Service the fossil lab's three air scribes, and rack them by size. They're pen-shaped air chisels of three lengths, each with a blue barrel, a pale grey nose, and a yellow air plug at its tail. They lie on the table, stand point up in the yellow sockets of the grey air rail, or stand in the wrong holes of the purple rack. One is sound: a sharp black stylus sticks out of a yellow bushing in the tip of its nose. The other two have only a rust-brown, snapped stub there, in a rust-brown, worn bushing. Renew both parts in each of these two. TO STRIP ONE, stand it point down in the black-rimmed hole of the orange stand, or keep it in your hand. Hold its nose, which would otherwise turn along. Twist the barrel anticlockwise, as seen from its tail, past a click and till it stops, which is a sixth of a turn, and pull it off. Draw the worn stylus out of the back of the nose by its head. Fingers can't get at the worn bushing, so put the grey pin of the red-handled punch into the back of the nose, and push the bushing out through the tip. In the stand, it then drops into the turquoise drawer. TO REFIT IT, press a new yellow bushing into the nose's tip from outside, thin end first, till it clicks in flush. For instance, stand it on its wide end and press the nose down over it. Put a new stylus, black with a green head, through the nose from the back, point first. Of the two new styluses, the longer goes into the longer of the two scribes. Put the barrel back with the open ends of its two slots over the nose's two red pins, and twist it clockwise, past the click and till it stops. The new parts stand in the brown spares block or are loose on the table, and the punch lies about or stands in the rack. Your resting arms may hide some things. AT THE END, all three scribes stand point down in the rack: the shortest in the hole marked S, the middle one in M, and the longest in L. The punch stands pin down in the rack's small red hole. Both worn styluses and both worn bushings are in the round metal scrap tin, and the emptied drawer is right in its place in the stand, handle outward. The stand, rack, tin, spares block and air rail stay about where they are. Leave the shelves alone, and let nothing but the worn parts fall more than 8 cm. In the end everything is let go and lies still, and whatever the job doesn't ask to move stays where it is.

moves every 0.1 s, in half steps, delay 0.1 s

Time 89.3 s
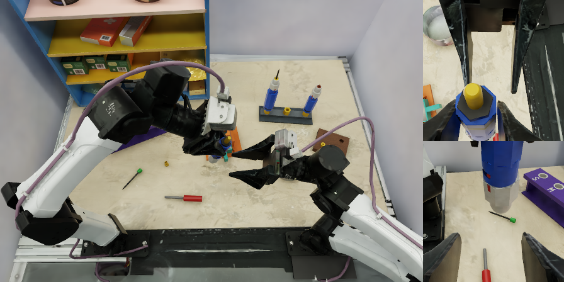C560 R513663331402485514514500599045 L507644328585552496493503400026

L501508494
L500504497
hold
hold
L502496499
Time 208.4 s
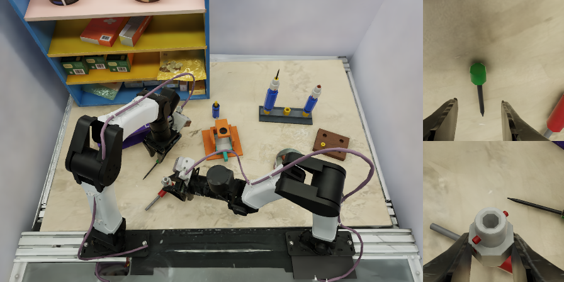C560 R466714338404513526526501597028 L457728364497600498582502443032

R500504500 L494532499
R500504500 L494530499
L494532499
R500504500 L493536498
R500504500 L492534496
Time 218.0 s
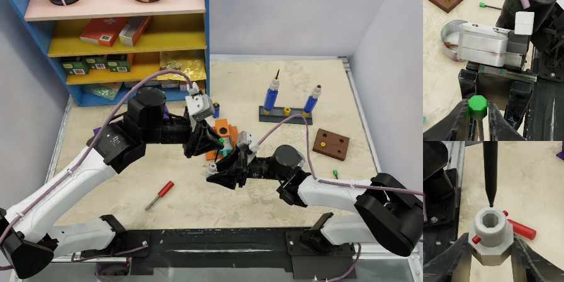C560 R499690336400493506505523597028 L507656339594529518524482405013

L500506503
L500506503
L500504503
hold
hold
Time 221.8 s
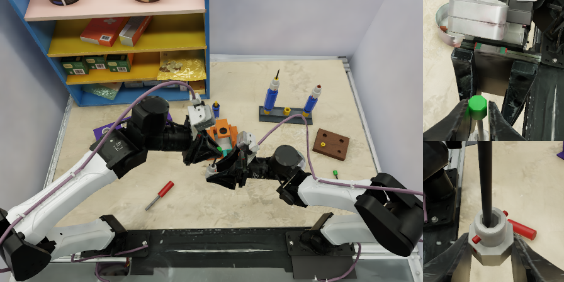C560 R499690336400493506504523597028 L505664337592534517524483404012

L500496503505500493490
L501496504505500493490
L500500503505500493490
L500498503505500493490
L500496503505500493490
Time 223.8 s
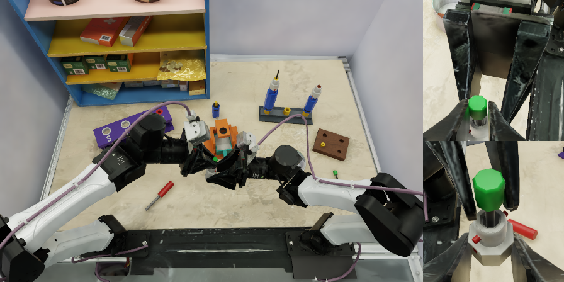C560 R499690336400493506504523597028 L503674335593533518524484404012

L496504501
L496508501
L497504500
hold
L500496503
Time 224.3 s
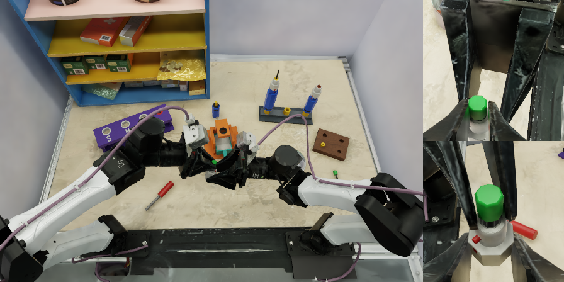C560 R499690336400493506504523597028 L502677334593532518524484404013

L500496503
L500496503
L500494503
L500496503
L500496503
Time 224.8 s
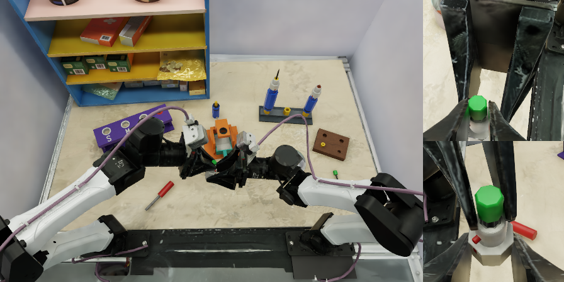C560 R499690336400493506504523597028 L502677334593532518524484404013

L500496503
L501496502
L501496502
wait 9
L501498502500500500515
L501498502500500500515
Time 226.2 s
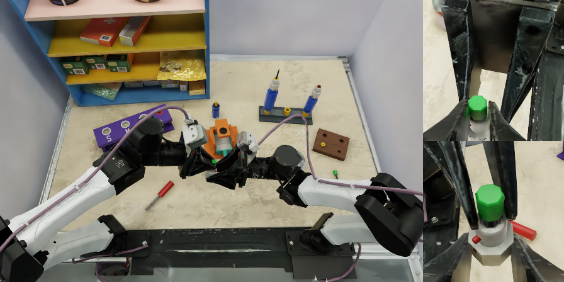C560 R499690336400493506504523597028 L502677334593531518523484404013

L501498502500500500514
hold
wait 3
L487494497
L476490496
L460486492
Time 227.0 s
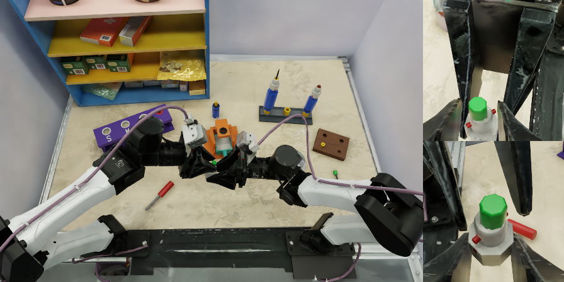C560 R499690336400493506504523597028 L502676335593531519525484404026

L451484481
L456484495501502502500
L466488510503498503500
L478500539502496506506
L485514560501494507507
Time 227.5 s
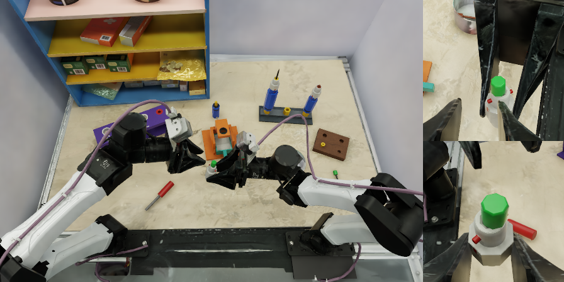C560 R499690336400493506504523597028 L494672338592529525530486406027

L492522559501496507505
L497532562502498506505
L502528561507502502500
L503528573510502499500
L504520554510502499500
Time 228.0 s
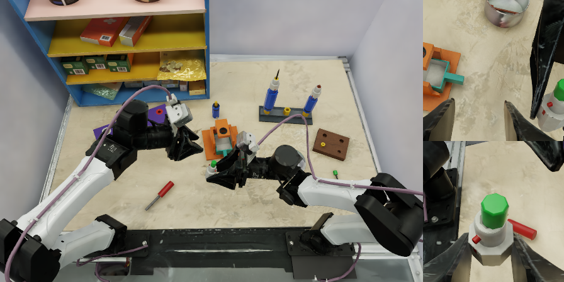C560 R499690336400493506504523597028 L492678352589534531538485409036

L505520553512504498500
L506520555513504497500
L506532570512502498500
L504530554507502499500
L505530553510502499506
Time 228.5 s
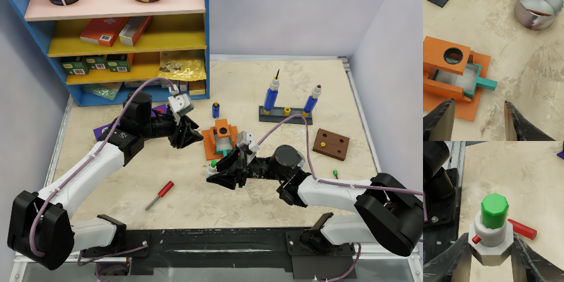C560 R499690336400493506504523597028 L492685365587534535542487410037

L508524556512504498506
L506534570512502498505
L506528555509502498500
L506526555512502498500
L509520558513502497500
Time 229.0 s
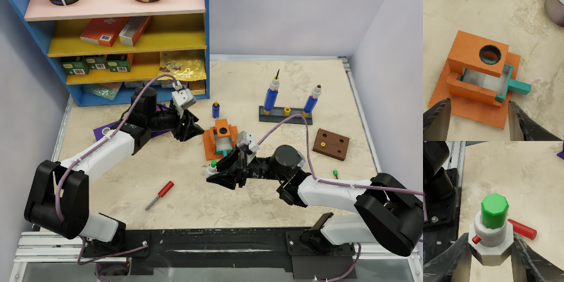C560 R499690336400493506504523597028 L492694376586535538545488411043

L508532572514502498500
L506530555510502499500
L507532552510502499500
L509528555512500498500
L509536570514498498500
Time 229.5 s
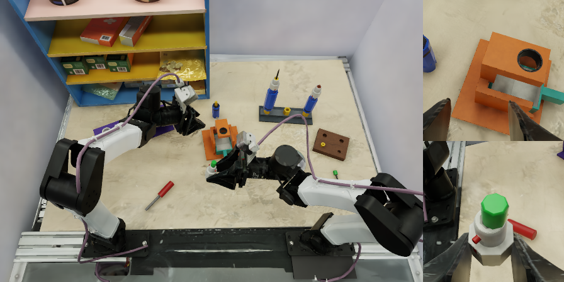C560 R499690336400493506504523597028 L493702386585534541547490412043

L505532556510498499500
L502540553508498501500
L504534551511496501500
L506538557513496500500
L503544550510496502500
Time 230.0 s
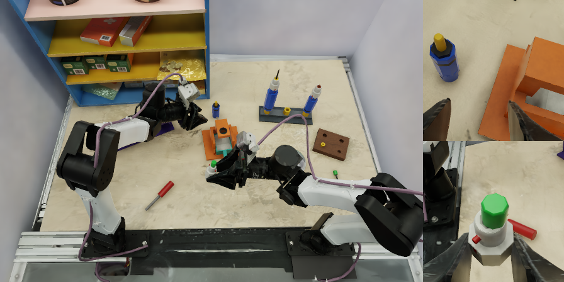C560 R499690336400493506504523597028 L494710396584532544549492413043

L503538541510496502500
L504526536510496502500
L507516530511496501500
L508516525510496502500
L507516520508496501500
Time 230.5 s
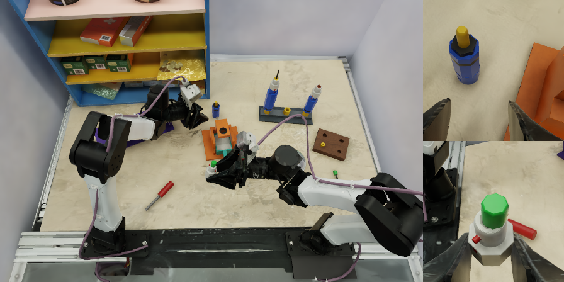C560 R499690336400493506504523597028 L494718403582532547552494415043

L505516519507496502500
L507514518506498501500
L508514516
L512512514504498502500
L509510508
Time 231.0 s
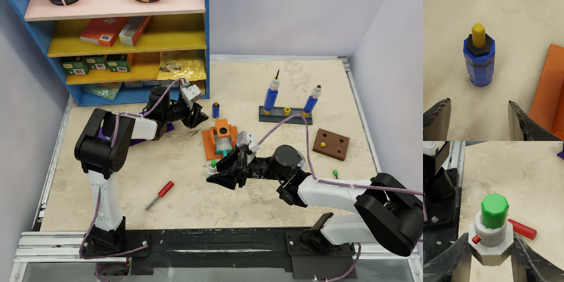C560 R499690336400493506504523597028 L494721406581531550554497416043

L508508504
L510504499
L512504498
L510506497
L510506497
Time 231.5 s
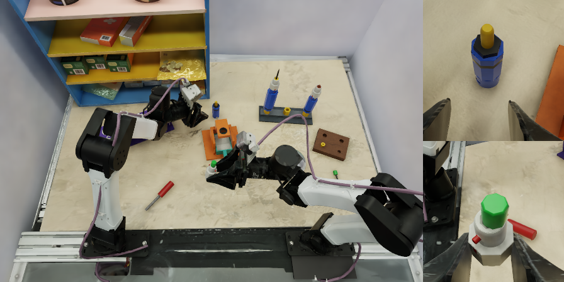C560 R499690336400493506504523597028 L494721407579531552555498417043

L510506497
L506504498
hold
hold
hold
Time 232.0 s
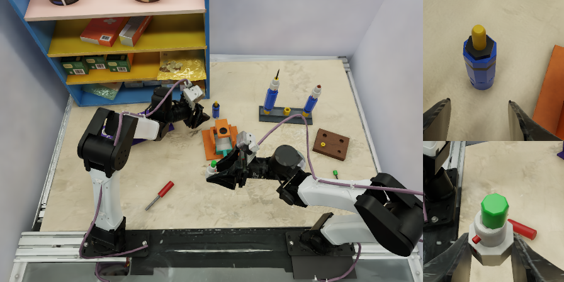C560 R499690336400493506504523597028 L496722406580531551555497416043

L516500510502502499500
L529500520504504499500
L534502519
L533506514
L526510509
L522508513
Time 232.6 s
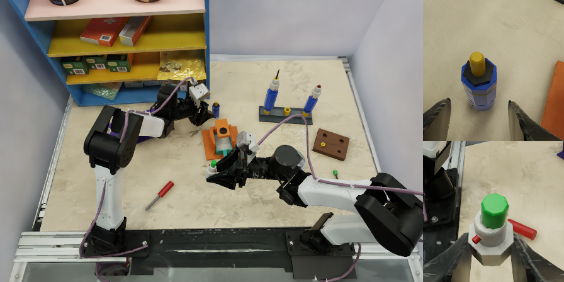C560 R499690336400493506504523597028 L501722410581530550553499415043

L513508510
L511508507
L509508505
L514508507
L518508506
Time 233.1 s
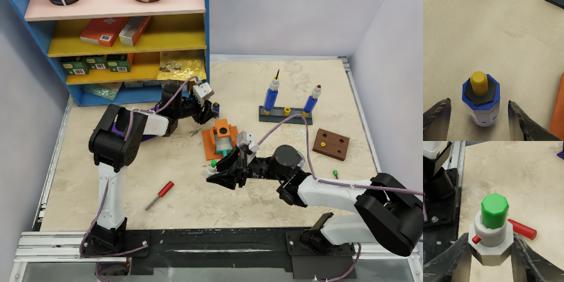C560 R499690336400493506504523597028 L503723412581529550553500415043

L517510504
L510508502
L503508500
L499506498
L499504498
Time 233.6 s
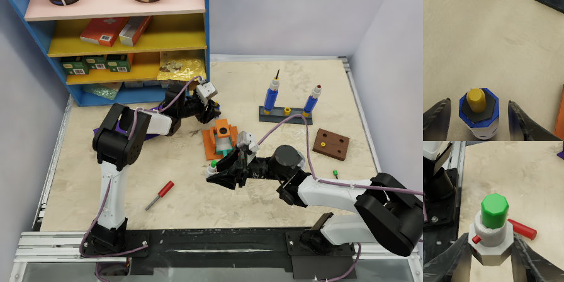C560 R499690336400493506504523597028 L506724413581529550552501415043

L499504498
L499504498
L500506497
L500506497
L500506497
L500504497
L500504497
L500504497
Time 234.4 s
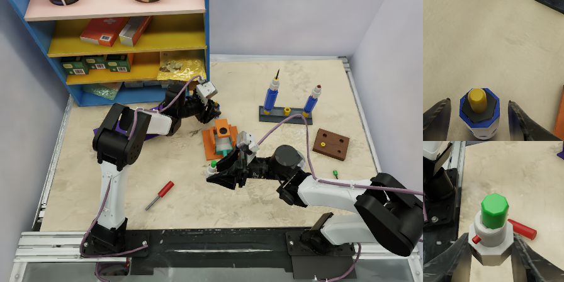C560 R499690336400493506504523597028 L506724413581529551553500415043

L500504497
hold
L499502498500500500460
L499502498500500500460
L499500498500500500470
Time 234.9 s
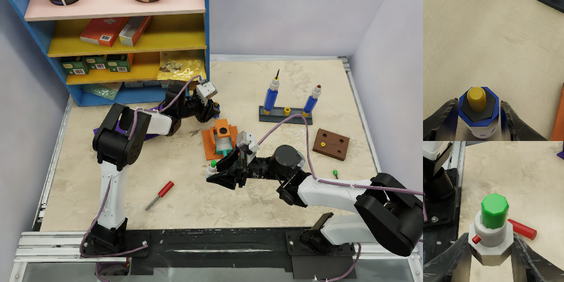C560 R499690336400493506504523597028 L506724413581530550553499415028

L499500498500500500475
L499500498500500500475
L499500498500500500475
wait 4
L499486498
L499472498
R496506517502510499490 L501450494500502503490
R490512532503520497490 L499430490501504504490
R487520550503528497490 L498406476501506507490
R485522560506534498490 L500382466506508508490
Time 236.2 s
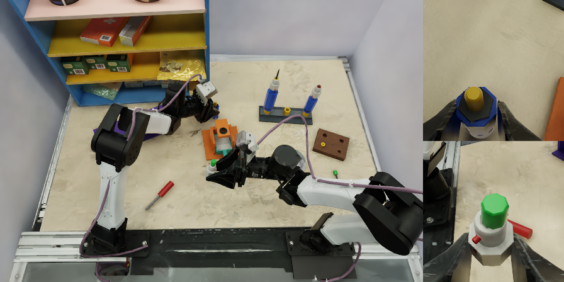C560 R498691338401494510508523597028 L505724411580534549553496415026

R485514557507534499490 L503376466512510505490
R485504557511534501490 L504376458512510505490
R485496557513532503490 L500390450511510507490
R485496560513534503490 L497400443508510509490
R487494547511526504490 L496420454508508506490
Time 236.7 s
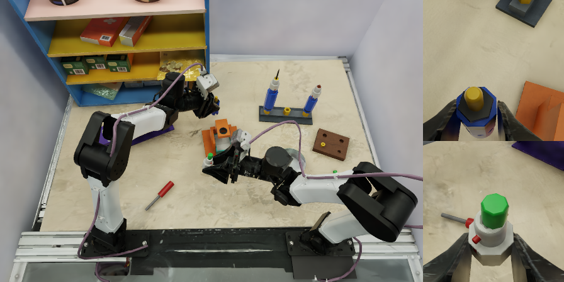C560 R496697347404498527526522594028 L505707404581536546550499413026

R489494546511526504490 L495422450508508506490
R487492547513528503490 L492426444506506508490
R485492554513530503490 L492420434505508509490
R488490541511524504490 L492428444506506508490
R490492545511526504490 L491426442508506506490
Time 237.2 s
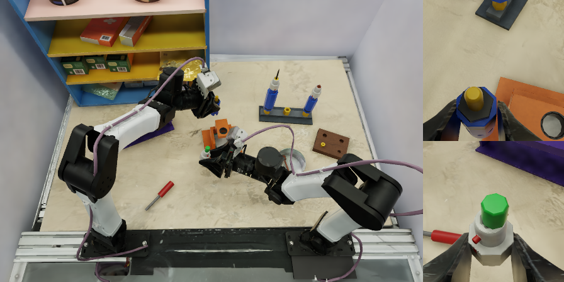C560 R494700354409499541541518590028 L505695395582538543546501411026

R492492546511528504490 L488432442506506508490
R487494553513530503490 L488428432505508509490
R491490542511524504490 L491434445506506508490
R492490543511526504490 L491426442508508506490
R492490543511528504490 L490420441509506505490
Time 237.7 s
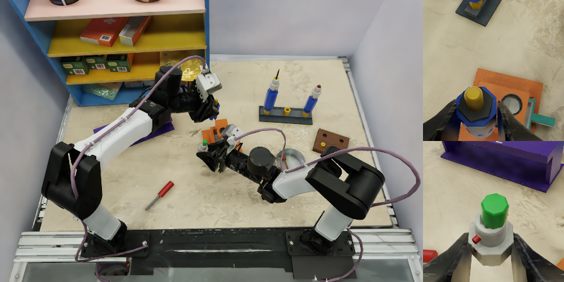C560 R493703361416499554553515583028 L504685384582542540543502410026

R487492550511530504490 L488416432509508508490
R489490540510524502490 L489422444511506504490
R496486527508518504490 L488420442512508505490
R500480513508510504490 L484428438511508507490
R498478507507506505490 L486438436508508509490
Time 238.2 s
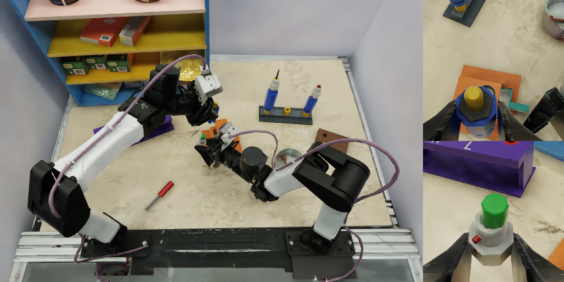C560 R492705368424498564564512576028 L503675374582544537540504408026

R494482502505502503490 L481450433510514512490
R494482502505502503490 L477464438512516514490
R494484499505500503490 L477480454510514512490
R497488500 L481496471508508509490
R499494498 L484502487508504504490
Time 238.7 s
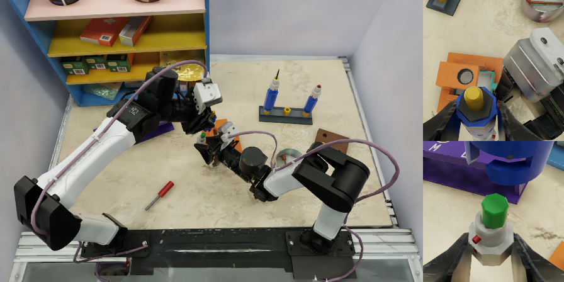C560 R491703368425496566565511575028 L501671364581549532533508406026

L488498495508504501490
L486504496508504501490
L489506499509502498490
L489510499509502498490
L492508499509504498490
